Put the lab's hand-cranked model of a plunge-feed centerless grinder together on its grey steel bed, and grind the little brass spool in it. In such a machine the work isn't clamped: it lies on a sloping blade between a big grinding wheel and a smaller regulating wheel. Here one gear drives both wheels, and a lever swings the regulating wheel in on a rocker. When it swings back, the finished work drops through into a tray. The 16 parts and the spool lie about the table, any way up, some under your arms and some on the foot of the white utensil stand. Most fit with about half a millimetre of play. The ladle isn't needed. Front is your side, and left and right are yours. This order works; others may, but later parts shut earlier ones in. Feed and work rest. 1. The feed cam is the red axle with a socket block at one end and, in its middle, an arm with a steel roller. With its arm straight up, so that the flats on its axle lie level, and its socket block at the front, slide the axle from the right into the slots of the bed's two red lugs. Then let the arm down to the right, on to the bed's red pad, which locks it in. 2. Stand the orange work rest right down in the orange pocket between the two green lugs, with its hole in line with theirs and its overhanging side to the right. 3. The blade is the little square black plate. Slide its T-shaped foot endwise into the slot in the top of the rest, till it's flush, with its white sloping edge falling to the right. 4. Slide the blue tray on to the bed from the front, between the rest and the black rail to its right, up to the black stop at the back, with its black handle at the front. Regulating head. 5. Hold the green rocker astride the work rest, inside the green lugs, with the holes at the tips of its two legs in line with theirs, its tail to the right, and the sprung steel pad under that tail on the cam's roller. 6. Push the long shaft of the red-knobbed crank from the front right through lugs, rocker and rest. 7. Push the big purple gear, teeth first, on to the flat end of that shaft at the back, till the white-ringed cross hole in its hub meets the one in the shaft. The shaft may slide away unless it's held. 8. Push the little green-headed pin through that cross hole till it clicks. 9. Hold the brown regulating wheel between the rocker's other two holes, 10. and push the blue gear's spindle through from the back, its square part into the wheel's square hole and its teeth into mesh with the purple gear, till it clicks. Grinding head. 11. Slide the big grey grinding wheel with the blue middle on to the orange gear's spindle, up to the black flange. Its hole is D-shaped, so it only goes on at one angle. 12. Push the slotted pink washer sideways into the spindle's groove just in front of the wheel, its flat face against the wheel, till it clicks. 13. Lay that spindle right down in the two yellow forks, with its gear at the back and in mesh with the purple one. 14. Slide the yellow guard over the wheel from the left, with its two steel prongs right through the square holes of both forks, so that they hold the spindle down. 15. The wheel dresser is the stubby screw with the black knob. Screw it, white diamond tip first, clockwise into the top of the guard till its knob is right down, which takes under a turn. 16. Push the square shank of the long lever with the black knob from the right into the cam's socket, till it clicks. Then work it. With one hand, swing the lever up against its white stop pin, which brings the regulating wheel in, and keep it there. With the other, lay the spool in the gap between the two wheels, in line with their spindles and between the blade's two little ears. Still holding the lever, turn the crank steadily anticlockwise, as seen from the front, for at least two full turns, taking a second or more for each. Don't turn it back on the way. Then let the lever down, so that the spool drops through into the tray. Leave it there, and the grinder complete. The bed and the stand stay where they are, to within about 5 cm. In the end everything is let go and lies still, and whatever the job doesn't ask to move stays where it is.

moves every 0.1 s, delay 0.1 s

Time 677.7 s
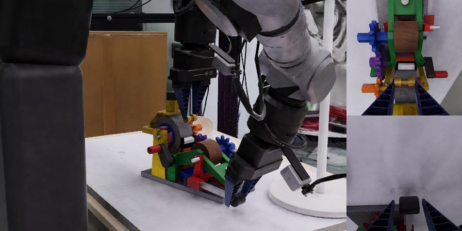C512 R531593480475594525431500428036e526491413 L510559520499600500430499429030e473476567

R501500501500500500471
R501499501500500500475
R501499501500500500475
R501499501500500500475
R501499501
R501499501
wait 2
R501497501502501501490
R500494501503501502490
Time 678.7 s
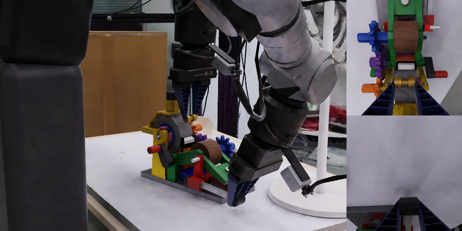C512 R531593480474593525431500428025e526491413 L510559520499600500430499429030e473476567

R500491500503500503490
R500488501504500504490
R499484502506500506490
R498482503508501507490
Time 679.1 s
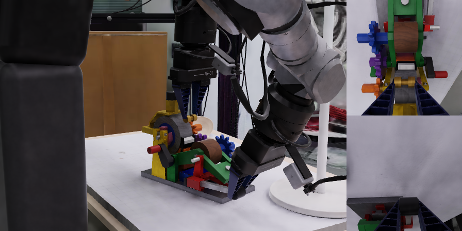C512 R531589481469590530431500428025e526490412 L510559520499600500430499429030e473476567

R496478505509501509490
R494474507510501510490
R491472510512501511490
R488471512513501512490
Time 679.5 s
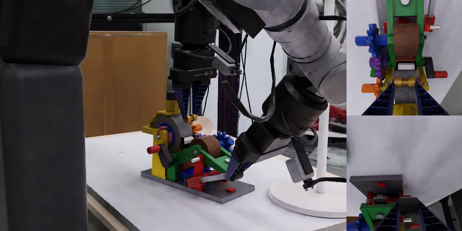C512 R528577483456579543431501428025e525490410 L510559520499600500430499429030e473476567

R486473515513500513490
R485474517512500512490
R485478517511501511490
R484481517511501511490
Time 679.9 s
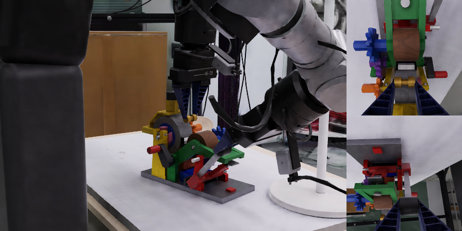C512 R522568489444563554431501428025e524492412 L510559520499600500430499429030e473476567

R487486515510501510490
R489489513508500508490
R493493509505500505490
R496495506504500503490
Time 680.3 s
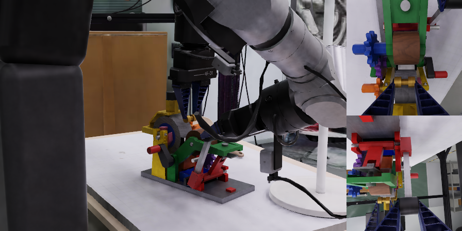C512 R517562494437548561430501428025e522495416 L510559520499600500430499429030e473476567

R497496504503500502490
R497496505502501502490
R497496505502500502490
R497496505503500502490
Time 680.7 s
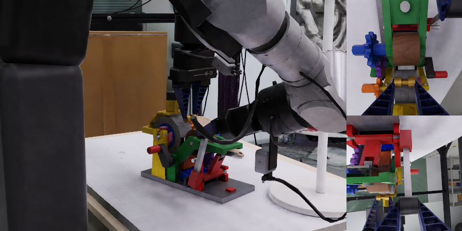C512 R515561496435543563430501428025e521496418 L510559520499600500430499429030e473476567

R498497504503500502490
R500498502
R500498502
R500498502
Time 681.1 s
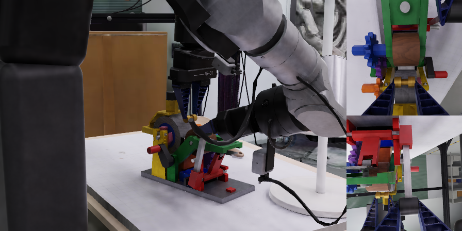C512 R514561496435541564430501428025e521497419 L510559520499600500430499429030e473476566

R500498502
R500498502
R500498502
R500498502
R500499502
R500499502
R500499502
R500499502
R500499502
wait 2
L499501500
L499502499
L498503499501500501490
L498504499
L499505500
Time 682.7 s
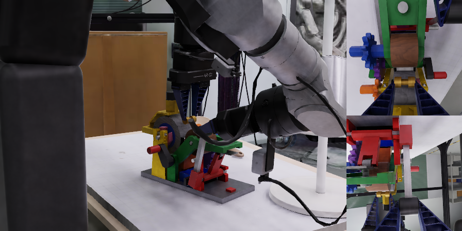C512 R514561496435541564430501428025e521497419 L510560519498600501430499429030e473477566

L499504501
L499504500
L500504500
L500505500
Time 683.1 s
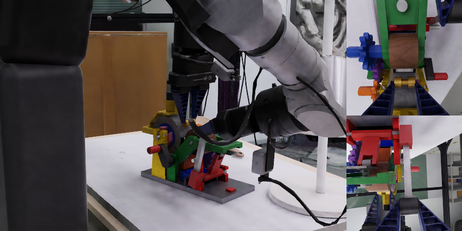C512 R514561496435541564430501428025e521497419 L510561520498600501430499429030e473477565

L500504500
L500504501
L500504501
L499503500
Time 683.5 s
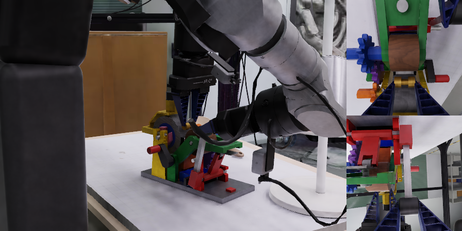C512 R514561496435541564430501428025e521497419 L510563520498600501430499429030e473478565

L500503500
L500503500
hold
hold
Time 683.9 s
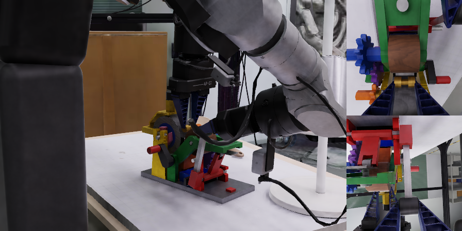C512 R514561496435541564430501428025e521497419 L510564520498600501430499429030e473479565

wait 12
L500501500
L500502500
L500502500500500499490
L500503500
L499503500
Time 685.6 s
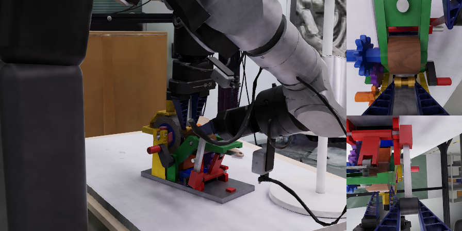C512 R514561496435541564430501428025e521497419 L510565519499600501430500429030e473479565

L499502501
L500502501
L500503501
L500505501
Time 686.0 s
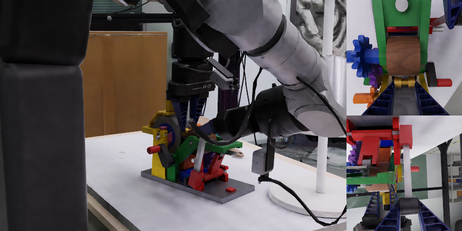C512 R514561496435541564430501428025e521497419 L510566520499600501430500429030e472480565

L500503500
L500502500
L500502500
hold
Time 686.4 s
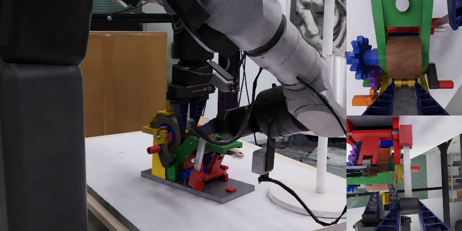C512 R514561496435541564430501428025e521497419 L510567520499600501430500429030e472480564

hold
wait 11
L500500500500500500514
L500500500500500500514
L500500500500500500512
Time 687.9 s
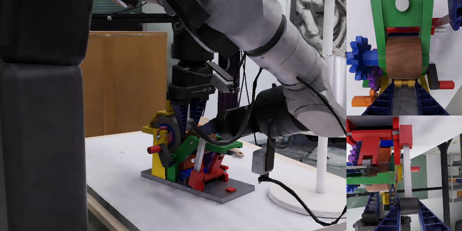C512 R514561496435541564430501428025e521497419 L509568520499600501430500429040e472480564

hold
hold
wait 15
L500494499499501499500
L501488499
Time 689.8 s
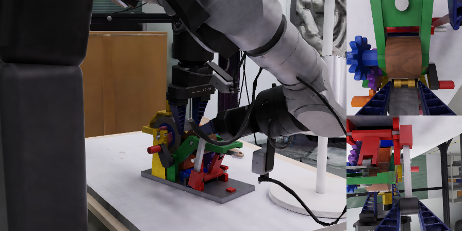C512 R514561496435541564430501428025e521497419 L509567519499600501429500429042e472480564

L501485500499502499500
L501485499500502499500
L500489500
L500489500498506496500
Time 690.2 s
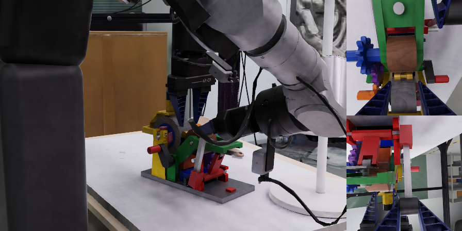C512 R514561496435541564430501428025e521497419 L510562519500600500428500431042e472478566

L499487501497511494500
L498489499497510495500
L495489499497510494500
L493488500497512493500
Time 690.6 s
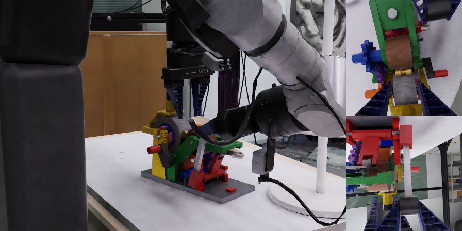C512 R514561496435541564430501428025e521497419 L510557518508600496419504441042e470475571

L492491499497511495500
L491492499498510494500
L489492501498511493500
L488493500498510495500
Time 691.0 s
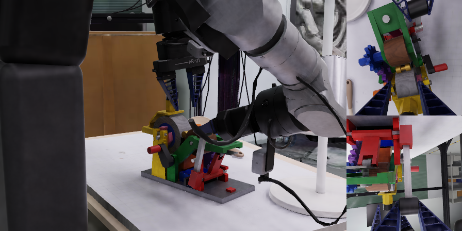C512 R514561496435541564430501428025e521497419 L507553518517598491412511454042e465473577

L488495500499510494500
L486496499499512492500
L485498499499510495500e481503512
L485499500499510495500e479503511
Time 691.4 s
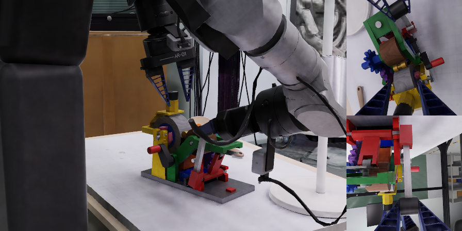C512 R514561496435541564430501428025e521497419 L503551518525596486407519468042e458472583

L485498500499511492500
L484500500499509494500
L484501499499509494500
L485501500500511492500
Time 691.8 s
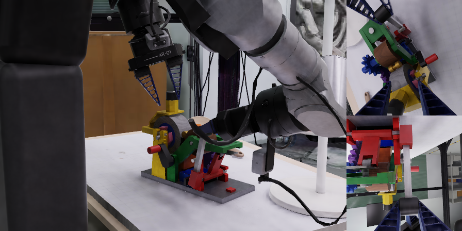C512 R514561496435541564430501428025e521497419 L499550518532593481406529482042e450472587

L483502499500509494500
L484503499500509494500
L484504499500511492500
L484505500500509494500
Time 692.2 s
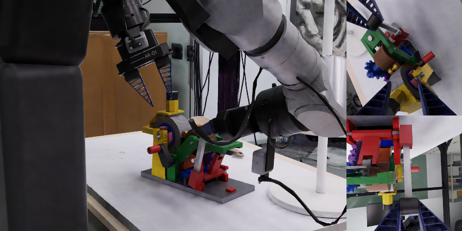C512 R514561496435541564430501428025e521497419 L495550517541588476409541496042e441472590

L484507500501508494500
L486508500502510492500
L484509499501508494500
L487510500501508493500e474504501
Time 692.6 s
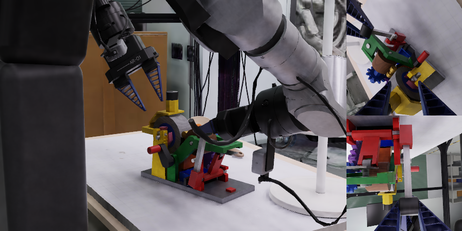C512 R514561496435541564430501428025e521497419 L490552517547583472415552509042e432472592

L488512500502509492500
L488512502502507494500
L490513501502507493500
L491514502502509491500
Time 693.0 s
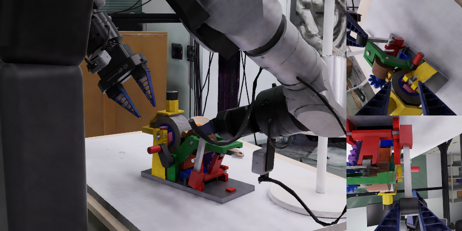C512 R514561496435541564430501428025e521497419 L487555516554578467424562521042e423474592

L490514502502507494500
L492514503503506494500
L494513501503507492500
L493513501502506493500
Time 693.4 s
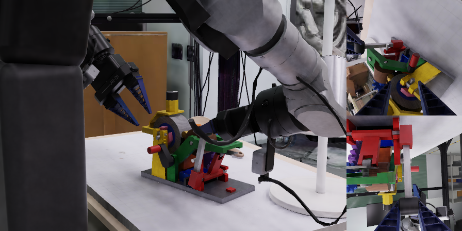C512 R514561496435541564430501428025e521497419 L485560516560571463437570533042e415476590

L495509501501504496500
L496508501501503496500
L498507500502504494500
L496510500502504495500
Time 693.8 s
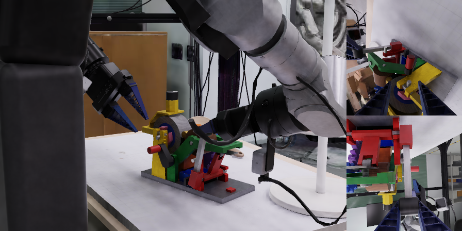C512 R514561496435541564430501428025e521497419 L484563516563567461445574539042e411478588

L498508500502504495500
L498508500502503495500
L498505500e489505494
L499504499
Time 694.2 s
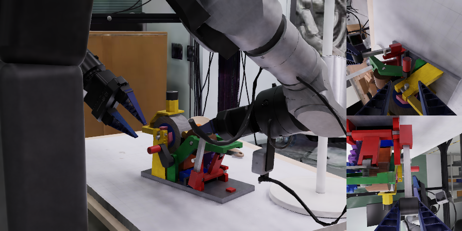C512 R514561496435541564430501428025e521497419 L483566516566564460452577543042e407480586

L502503499
L502504498
L503504499500501499500
L503503498
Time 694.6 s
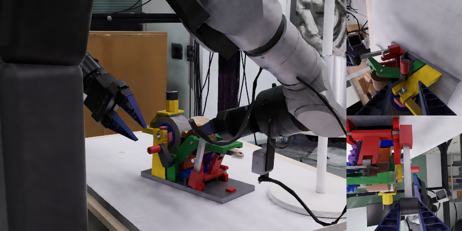C512 R514561496435541564430501428025e521497419 L484567516566563459453577543042e407482585

L502503499
L502503498
L502504498501501499500
L502504498
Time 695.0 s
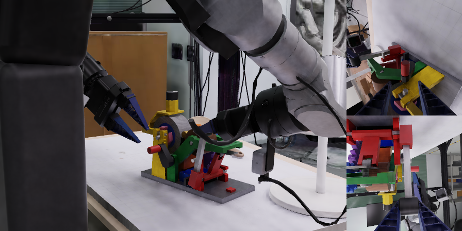C512 R514561496435541564430501428025e521497419 L485568515566563459454577544042e407483584

L501504498
L502503498
L502502498
hold
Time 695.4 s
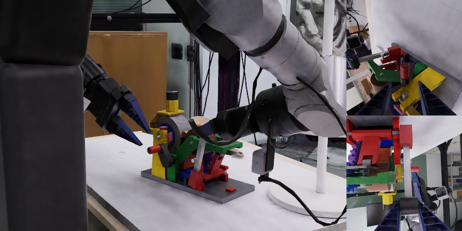C512 R514561496435541564430501428025e521497419 L486569514566562459455577544042e408485584

hold
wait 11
L502502499500500499492
L503504498500500499492
L503505497500500500494
